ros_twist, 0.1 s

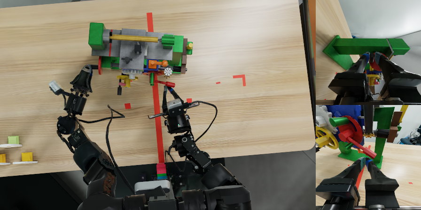R 343 -43 130, 96 19 -19, 19 -98 -2, 0. L 424 199 154, 91 -40 0, -1 0 100, 14. Camera 175 0 1470, 8 -1 -100, -9 -100 0

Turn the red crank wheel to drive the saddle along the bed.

right_twist: {linear: {x: -0.005, y: -0.003, z: 0.017}, angular: {x: 0.00, y: 0.00, z: 0.00}}
right_gripper: {position: 0.000}
left_twist: {linear: {x: 0.000, y: 0.000, z: 0.000}, angular: {x: 0.00, y: 0.00, z: 0.00}}
left_gripper: {position: 0.000}
